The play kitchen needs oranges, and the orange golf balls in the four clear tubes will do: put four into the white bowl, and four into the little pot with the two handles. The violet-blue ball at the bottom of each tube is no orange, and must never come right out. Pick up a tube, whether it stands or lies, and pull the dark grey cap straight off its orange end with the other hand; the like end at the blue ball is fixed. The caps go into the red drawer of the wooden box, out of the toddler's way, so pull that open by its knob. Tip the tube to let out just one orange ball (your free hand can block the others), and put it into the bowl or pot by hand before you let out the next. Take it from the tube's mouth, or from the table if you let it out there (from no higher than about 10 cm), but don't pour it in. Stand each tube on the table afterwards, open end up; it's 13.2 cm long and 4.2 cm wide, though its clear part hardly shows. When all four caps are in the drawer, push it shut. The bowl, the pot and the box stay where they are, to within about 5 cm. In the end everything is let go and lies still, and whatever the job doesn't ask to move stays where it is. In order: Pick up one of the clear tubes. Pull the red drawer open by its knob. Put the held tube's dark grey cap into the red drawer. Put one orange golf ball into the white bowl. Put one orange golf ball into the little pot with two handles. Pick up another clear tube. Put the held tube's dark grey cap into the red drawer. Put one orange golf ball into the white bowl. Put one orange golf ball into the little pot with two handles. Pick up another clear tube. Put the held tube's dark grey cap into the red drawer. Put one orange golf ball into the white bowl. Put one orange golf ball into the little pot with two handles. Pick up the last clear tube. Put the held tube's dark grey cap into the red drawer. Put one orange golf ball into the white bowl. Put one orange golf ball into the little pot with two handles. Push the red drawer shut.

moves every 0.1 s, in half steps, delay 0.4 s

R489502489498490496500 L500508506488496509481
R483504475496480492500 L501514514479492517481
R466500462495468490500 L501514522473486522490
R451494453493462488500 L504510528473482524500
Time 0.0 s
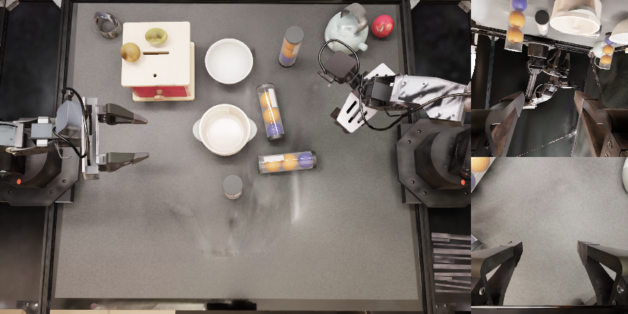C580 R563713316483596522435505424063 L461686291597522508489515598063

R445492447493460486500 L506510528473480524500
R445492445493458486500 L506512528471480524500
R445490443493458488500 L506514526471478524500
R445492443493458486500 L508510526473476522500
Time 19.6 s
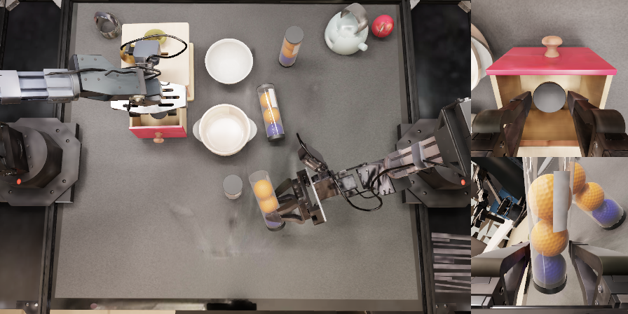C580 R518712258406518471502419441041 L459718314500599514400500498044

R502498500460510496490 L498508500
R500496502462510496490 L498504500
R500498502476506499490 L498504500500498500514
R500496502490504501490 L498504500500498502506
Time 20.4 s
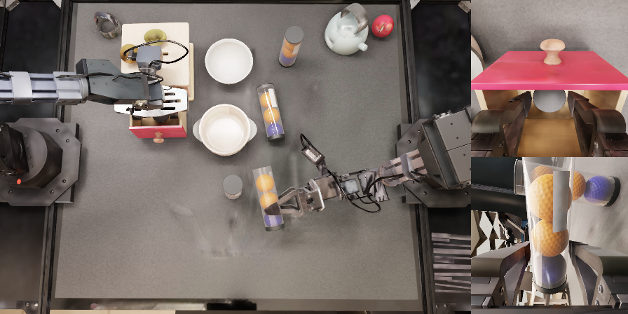C580 R519712259403510478493401486041 L459724314499599514400500497052

hold
L500488500
L502478500
L504458500
L504444500
L508438500
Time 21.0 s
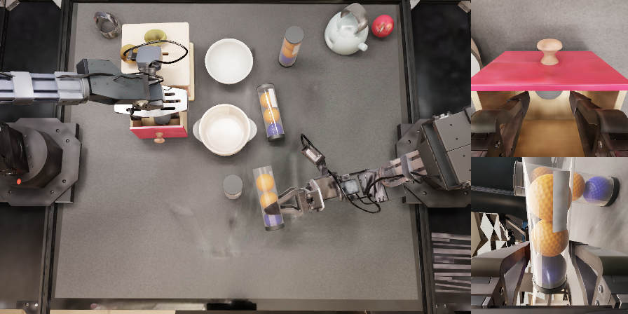C580 R519712259403510478493401486041 L458724314498599514400499497050

L508442498
L508448498
L508456498
L506464498
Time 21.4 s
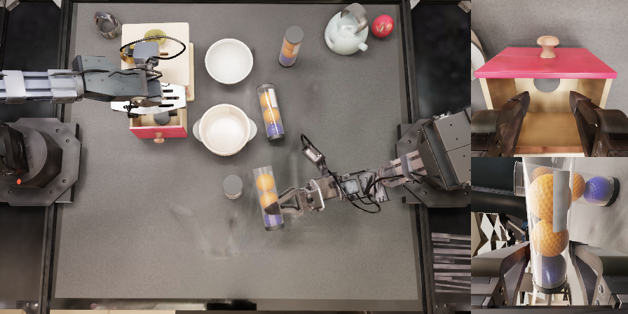C580 R519712259403510478493401486041 L458719314497599514400498496050

L508472498
L508474498500502496487
L508476500500504496487
L508476498500504496493
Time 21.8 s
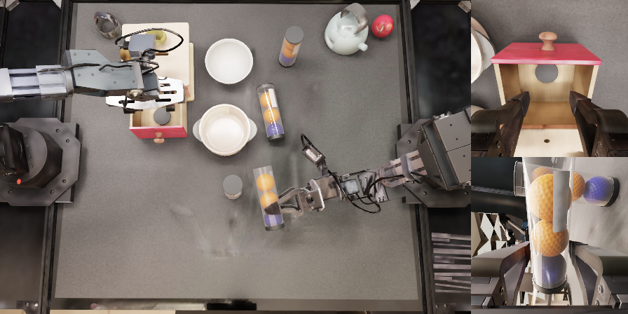C580 R519712259403510478493401486041 L458711314497599514400498495050

L508476498
L508478498
L508478500
L508482500
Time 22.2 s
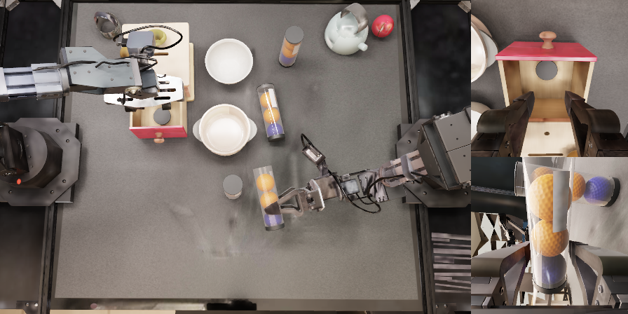C580 R519712259403510478493401486041 L458709314497599514400498495038

L508484498
L508488498
L506488500
L506490500
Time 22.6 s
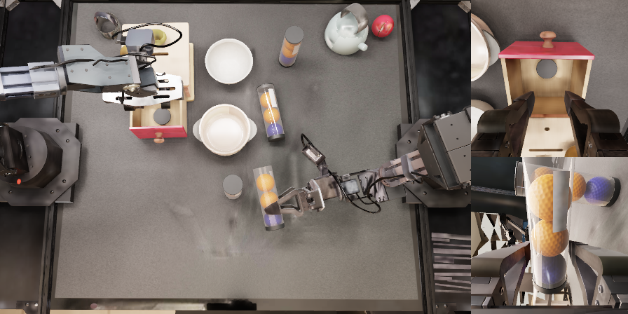C580 R519712259403510478493401486041 L458706314497599513400498495037

L508490498
L504494498
L504496500
L502498500
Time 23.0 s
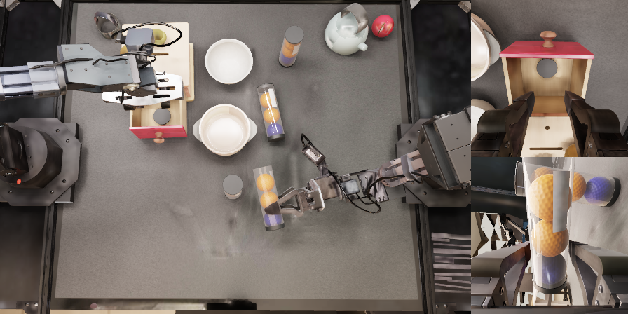C580 R519711259403510478493401486041 L458706314498599514400498496037

hold
hold
L516496493498500496500
L531492486496498494500
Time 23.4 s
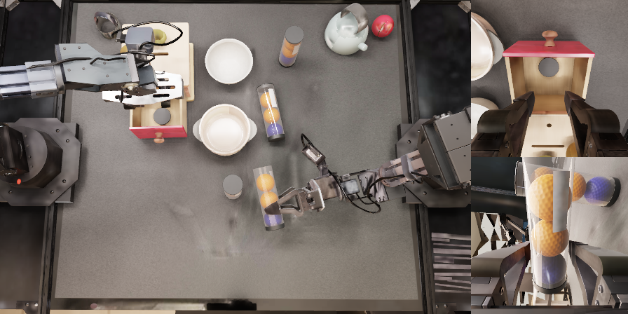C580 R519711259403510478493401486041 L458705314499599514400499496037

L557494479491498490500
L571502474489496489500
L575506474487494487500
L575512474487492489500
L577516473485492489500
L581518473485492487500
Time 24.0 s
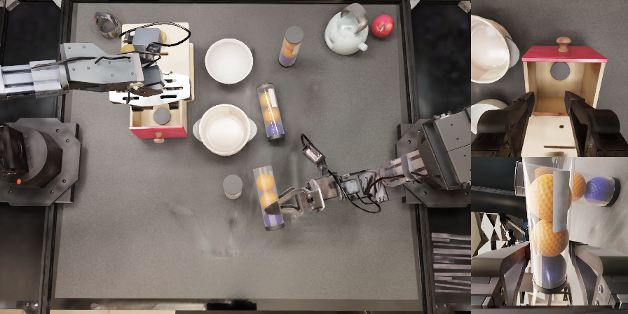C580 R519712259403510478493401486041 L465703312504599511400504497037

L555512481489494491500
L553516481489494491500
L563520478487492491500
L577524473485492489500
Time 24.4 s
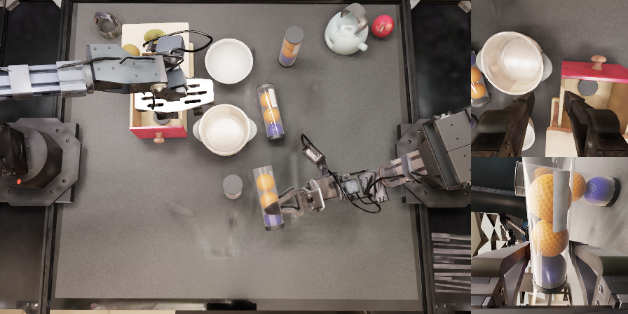C580 R519712259403510478493401486041 L480705306512599502401512492037

L551518481490494493500
L551518479490494493500
L561520476487494491500
L574522470485494489500
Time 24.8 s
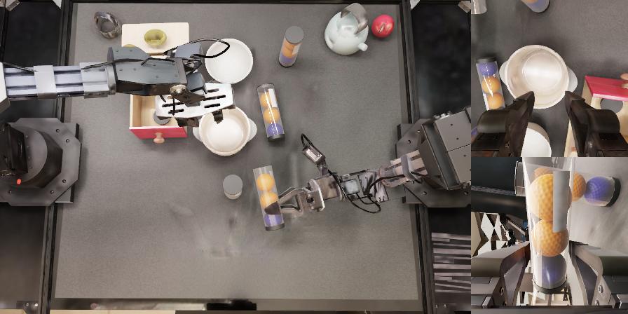C580 R519712259403510478493401486041 L491708303518598496402517489037

L551516477490496493500
L543514475490498493500
L545510473490498493500
L545512475492498492500
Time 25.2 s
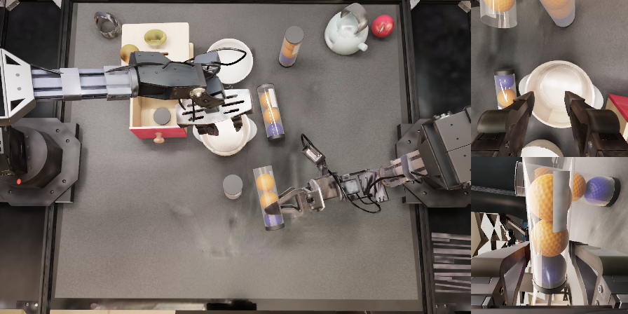C580 R519711259403510478493401486041 L501711299523597489404522485037

L539508476494500494500
L533506480494500494500
L523506487494500496500
L519502489
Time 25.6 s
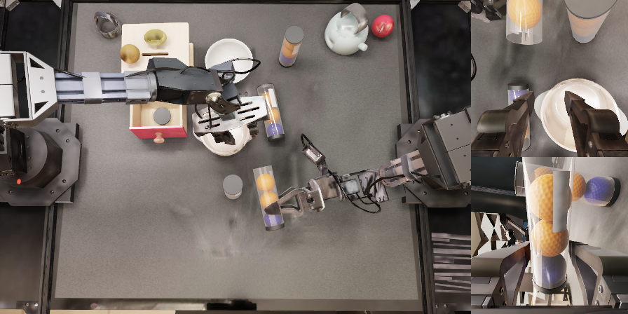C580 R519711259403510478493401486041 L509713294527595484405524482037

L513502489
L513500485
L513500485498500498500
L513500485496500498500
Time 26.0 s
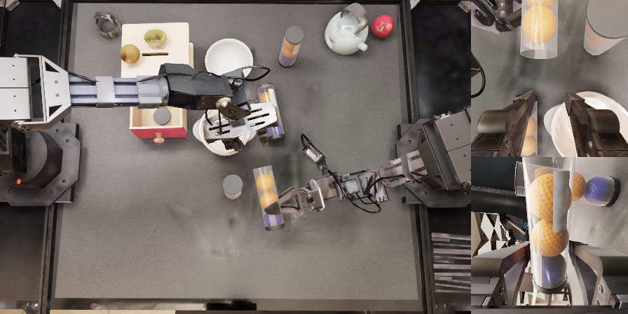C580 R519711259403510478493401486041 L513714292529594481405526482037

L511500487
L508500494
L504498496
L502498498
